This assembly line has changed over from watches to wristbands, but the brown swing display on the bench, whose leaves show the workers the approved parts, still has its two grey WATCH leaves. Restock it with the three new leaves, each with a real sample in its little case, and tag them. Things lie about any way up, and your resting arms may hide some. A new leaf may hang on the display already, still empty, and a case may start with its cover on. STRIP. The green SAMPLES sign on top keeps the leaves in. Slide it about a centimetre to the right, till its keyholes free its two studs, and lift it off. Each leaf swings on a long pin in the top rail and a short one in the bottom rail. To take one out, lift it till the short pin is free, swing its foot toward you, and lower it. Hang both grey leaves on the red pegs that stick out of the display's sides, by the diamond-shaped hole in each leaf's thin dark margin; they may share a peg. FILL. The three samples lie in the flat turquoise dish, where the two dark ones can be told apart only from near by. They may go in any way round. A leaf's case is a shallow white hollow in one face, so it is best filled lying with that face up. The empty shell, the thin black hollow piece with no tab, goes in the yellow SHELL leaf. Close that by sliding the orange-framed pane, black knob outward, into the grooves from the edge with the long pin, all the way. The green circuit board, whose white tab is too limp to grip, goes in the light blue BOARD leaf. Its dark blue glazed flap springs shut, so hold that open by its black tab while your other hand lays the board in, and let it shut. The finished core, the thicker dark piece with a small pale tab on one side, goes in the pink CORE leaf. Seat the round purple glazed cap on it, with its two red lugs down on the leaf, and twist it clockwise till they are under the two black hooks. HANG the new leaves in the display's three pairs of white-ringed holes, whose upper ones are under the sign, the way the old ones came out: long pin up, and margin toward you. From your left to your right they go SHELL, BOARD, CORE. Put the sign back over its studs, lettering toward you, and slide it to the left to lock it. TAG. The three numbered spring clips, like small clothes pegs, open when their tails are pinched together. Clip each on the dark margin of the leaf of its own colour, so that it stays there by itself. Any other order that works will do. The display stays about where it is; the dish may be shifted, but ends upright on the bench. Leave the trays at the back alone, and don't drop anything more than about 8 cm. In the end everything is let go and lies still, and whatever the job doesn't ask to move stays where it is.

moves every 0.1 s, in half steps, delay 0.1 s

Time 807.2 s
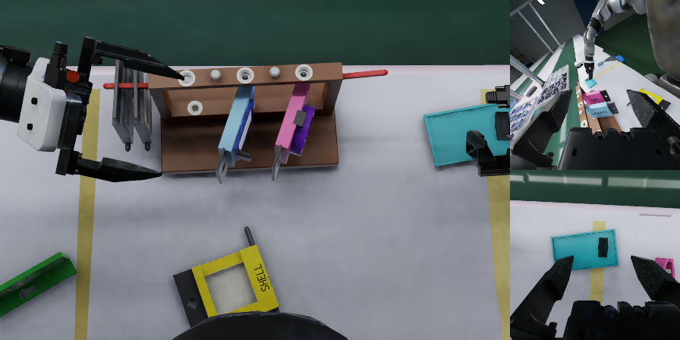C577 R566708300497587549600501506082e577642242 L479660288595526484475541412082e426647252

R504498502
R504498502
R504498502
R504498502
R504498502
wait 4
R502506505502504501460
R504510510502508501460
R502510510500506500460
R499510508499504502480
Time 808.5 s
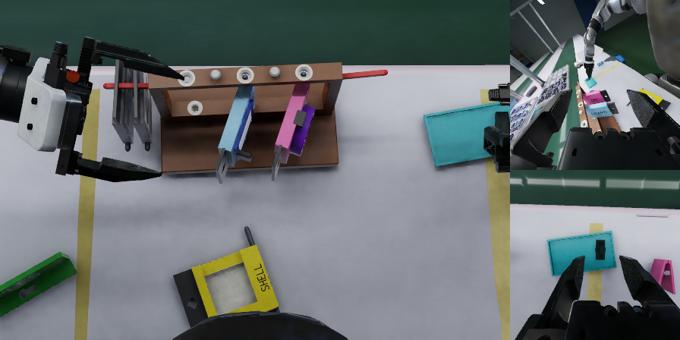C577 R567709302499586550600500503037e576643243 L479660288595526484475541412082e426647252

R498512506499502502492
R495514507
R496514505
R496514505e499524502
R498514504e500526500
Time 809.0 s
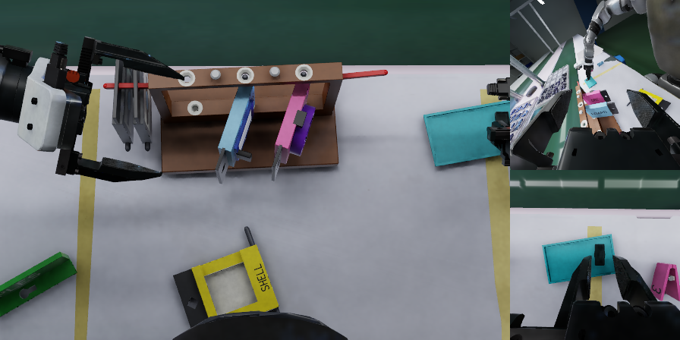C577 R567712303499587550600500501029e576645244 L479660288595526484475541412082e426647252

R495504511
R494498508
R495500502
R496500500
R496500500
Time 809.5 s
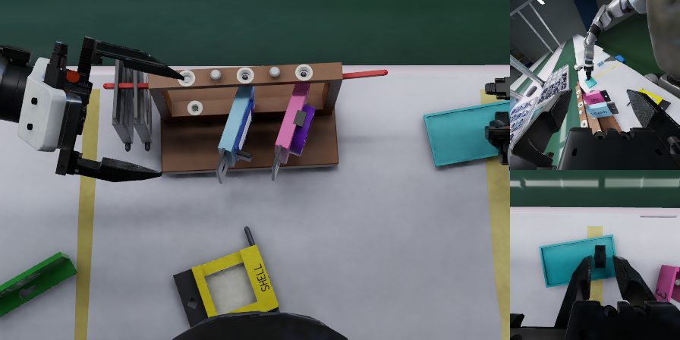C577 R567713304499587550600501501029e576648244 L479660288595526484475541412082e426647252

R496500500
R496500500
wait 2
R497500501500500500495
R497500501500500500495
R498500499500500500492
R498500499500500500492
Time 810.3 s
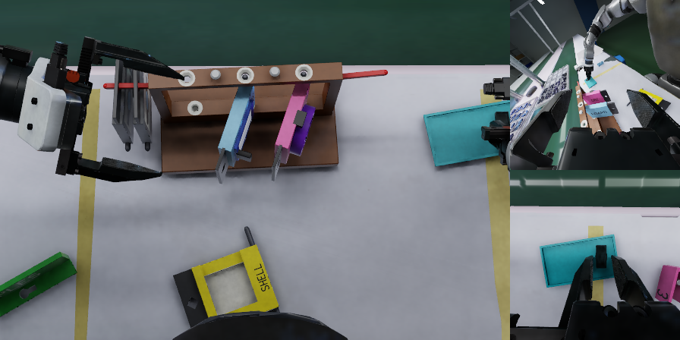C577 R567713304499587550600500502022e576648244 L479660288595526485475541412082e426647252

R500500500500500500492
R500500500500500500492
R500500500500500500493
R500500500500500500494
R500500500500500500495
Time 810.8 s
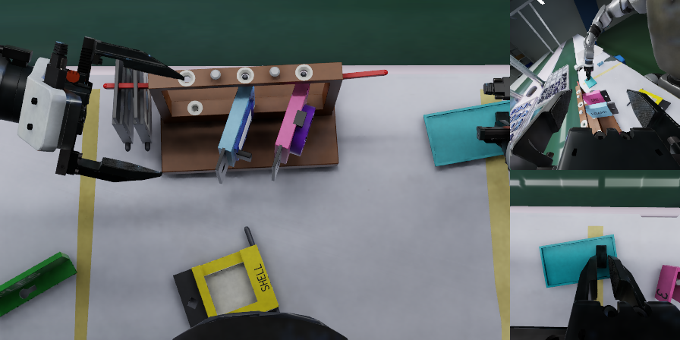C577 R567713304499587550600500501015e576648244 L479660288595526485475541412082e426647252

R500500500500500500495
R500500500500500500506
hold
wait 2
R494466498500494500504
R491432496500488500500
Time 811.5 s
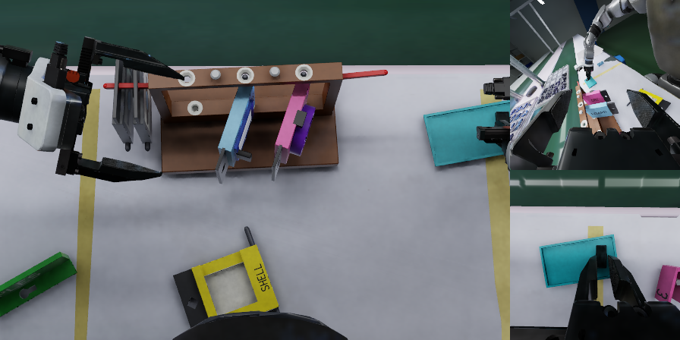C577 R567711304499586550600500502015e576647244 L479660288595526485475541412082e426647252

R469436485497474501500
R448462474495464502500
R431488462495458502500
R428494459498458499500
R447498471500470500500e505506489
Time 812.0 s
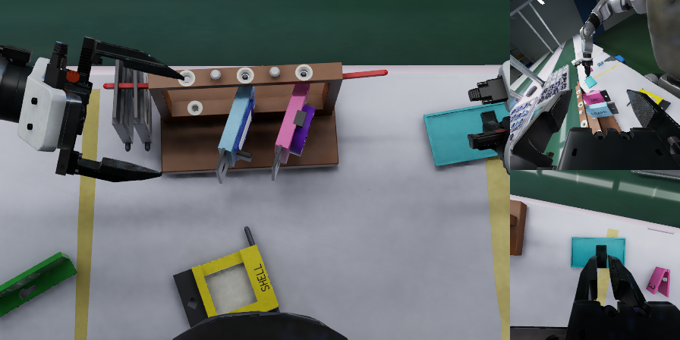C577 R557702299487587547597501526015e577642241 L479660288595526485475541412082e426647252

R448502469500472500500e504510491
R441500469502470501500
R440496473502470501500
R443502465500472500500
R438506461500470500500
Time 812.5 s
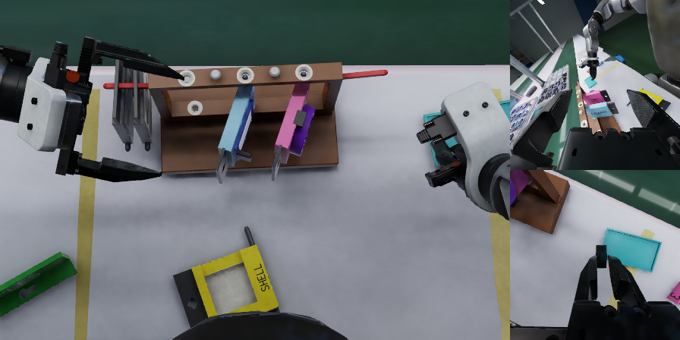C577 R545702292476587543589502545015e577643240 L479660288595526485475541412082e426647252

R438508461500470500500
R435508460500470500500
R432508456500470500500
R436508456500470500500
R436506456498470499500
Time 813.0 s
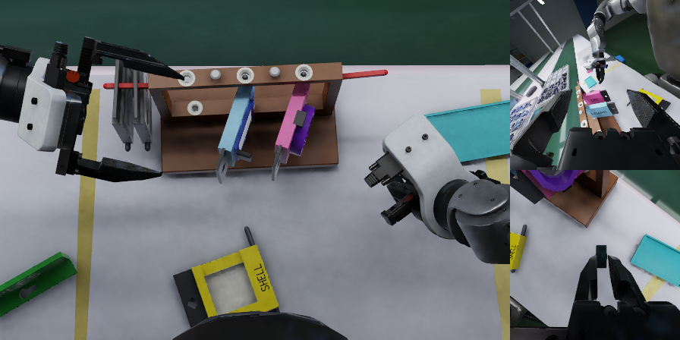C577 R530703284466587537577503564015e576645242 L479660288595526485475541412082e426647252

R434506455498468499500e491534522
R438506457498470499500e488536523
R437504458500470500500
R435502460500468500500
R440504457497472501500
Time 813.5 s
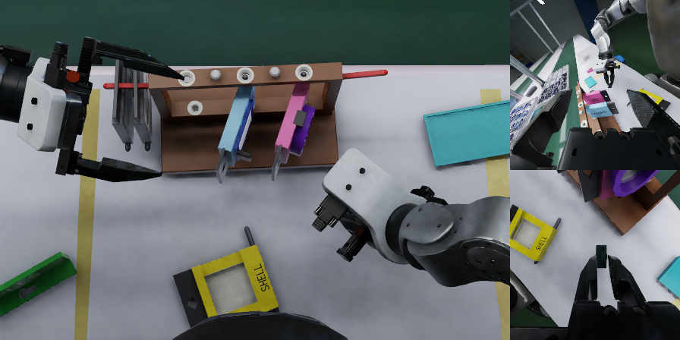C577 R516703276458586529560502580015e573651248 L479660288595526485475541412082e426647252

R444510453496470498500
R438510450499468497500
R445508455498470499500
R448510454497472497500
R451510456497472497500
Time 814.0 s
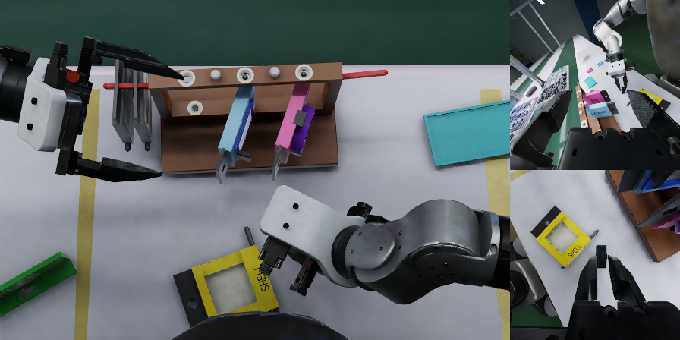C577 R504704269454586522542499591015e566656256 L479660288595526485475541412082e426647252

R448510454496472498500
R475512472497484497500
R479510474497486497500
R480508476499486497500
R475508472498486499500
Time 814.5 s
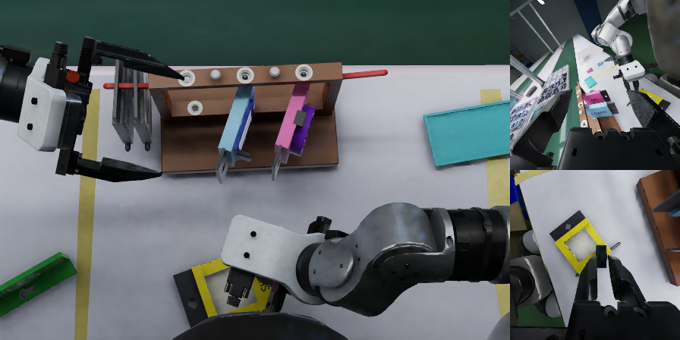C577 R495705263451586514527500596015e559660261 L479660288595526485475541412082e426647252

R481508477499488497500
R484508480499490497500
R488506482498490499500
R490506483496492498500
R489504485498492499500
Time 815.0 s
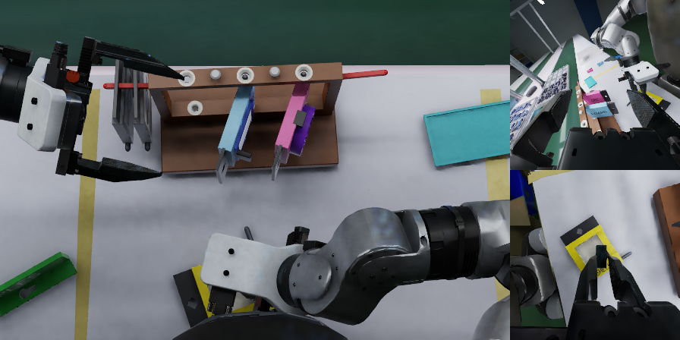C577 R491706260451586511521500598015e555661263 L479660288595526485475541412082e426647252

R488504486498492499500
R491504485498492499500
R492504488
R496504490
R499504493
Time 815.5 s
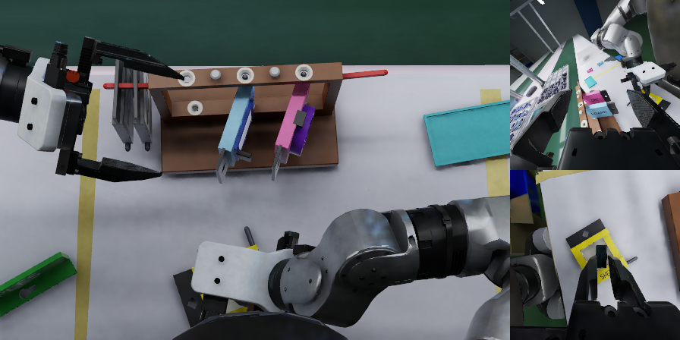C577 R489706258450586508518501598015e553662264 L479660288595526485475541412082e426647252

R500502494
R500502494
R500502494
R498502495
R498500495
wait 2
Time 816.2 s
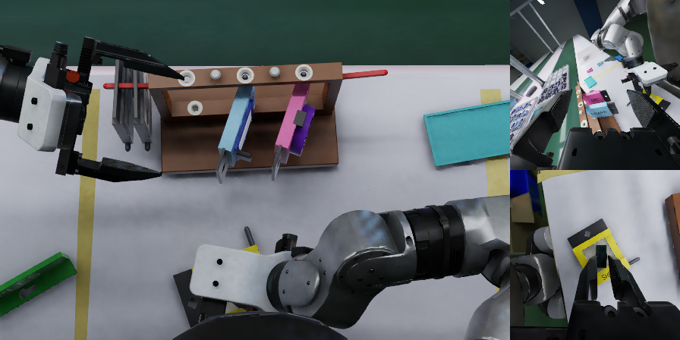C577 R489707258451587508517501599015e552662264 L479660288595526485475541412082e426647252

hold
R501510498503502499500
R501516498
R501516498
R499512502
R499512502
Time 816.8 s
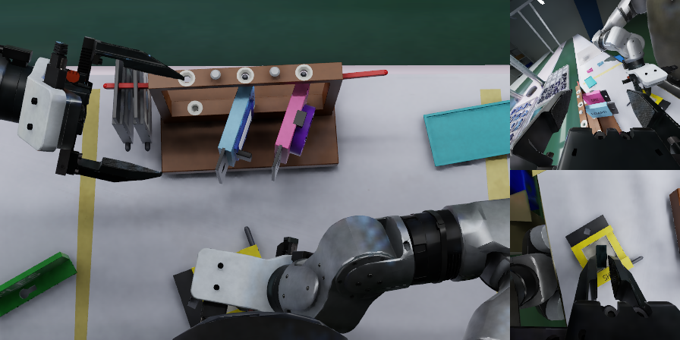C577 R490709258451587510518499598015e552664263 L479660288595526485475541412082e426647252

R497512501
R499514502
R497514501
R499514502
R499508502
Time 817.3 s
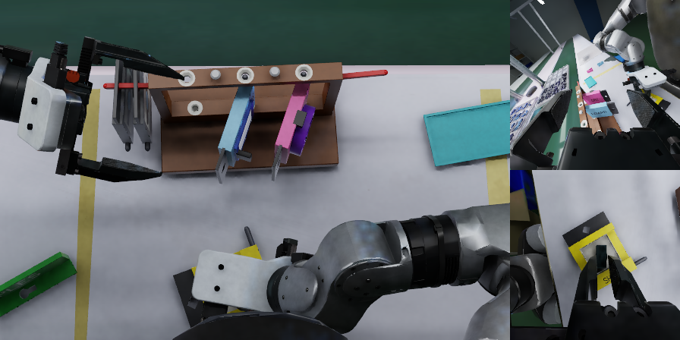C577 R490712258451587510517499598015e552665263 L479660288595526485475541412082e426647252

R499504502
hold
hold
R500502500499502502514
R500502500499502502511
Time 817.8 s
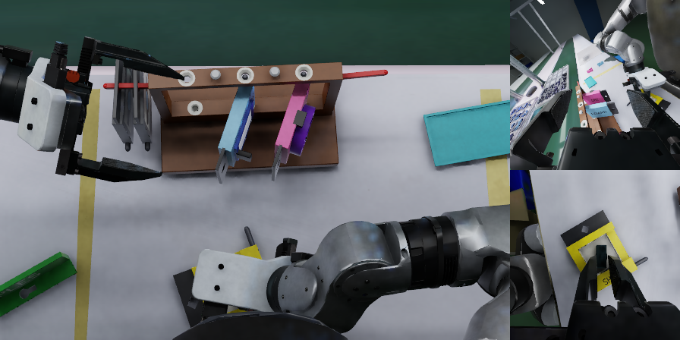C577 R489712258451587510518499598018e552665262 L479660288595526485475541412082e426647252

R500502500500500500506
hold
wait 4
R500492500
R500484500
R508464497
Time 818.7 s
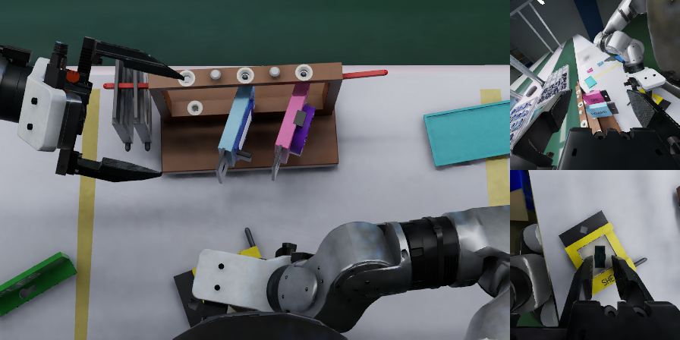C577 R490712258451587510517499598025e553665263 L479660288595526485475541412082e426647252

R514450493
R512462492
R504480491
R500494496
hold
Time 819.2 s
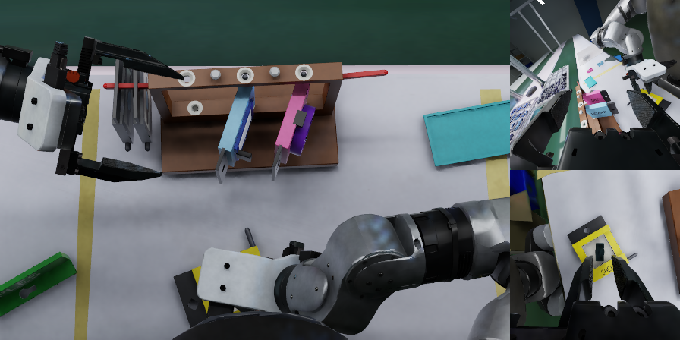C577 R491706257451587509517499599025e554661264 L479660288595526485475541412082e426648251

hold
hold
R506498502500500504540 L474514500496490498460
R509500504500496506540 L448528500493480497460
R512502507501496509540 L433532500493474495460
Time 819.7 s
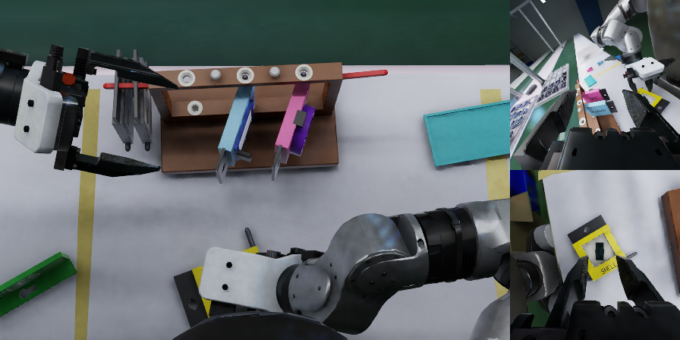C577 R492705257450586508517500598058e556661263 L475663288596525489480538410049e425648249

R510502508502494512524 L432532502493470495477
R511502509502494512512 L432534502492468494489
R507500509502494510500 L445528503493472495500
R505498509504492510500 L445530501492472494500
R508500508502492512500 L439536500490466494500
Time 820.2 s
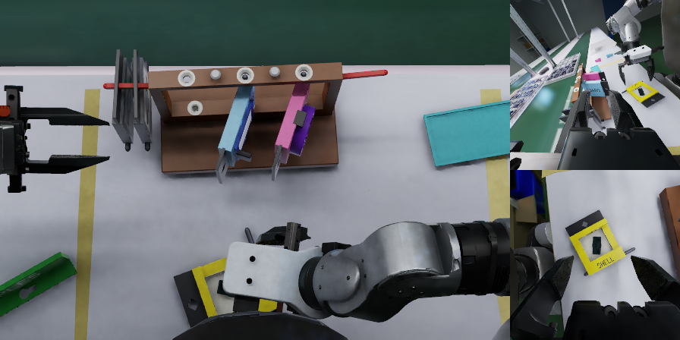C577 R495706258444583506513502599081e562661258 L462670288597522508501532405027e421650242

R508500508502494510500 L448528500492472494500
R505500509502494512500 L447528502492470494500
R504500506501492513500 L439532500489466495500
R506502507502494510500 L450528501490474498500
R505504504502492510500 L447526502490472498500
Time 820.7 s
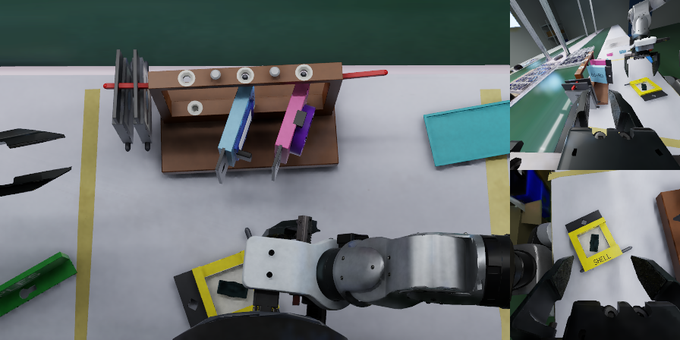C577 R497706260438578503508502600081e567660253 L450678287594519528524523406027e420652237

R507504503500492511500 L440534499486468496500
R510506506500492511500 L427546493481460494500
R508506508501490513500 L424542496481458494500
R507506505501490513500 L424540494480458496500e496520468
R510506506502490512500 L424540494479458498500e497520466
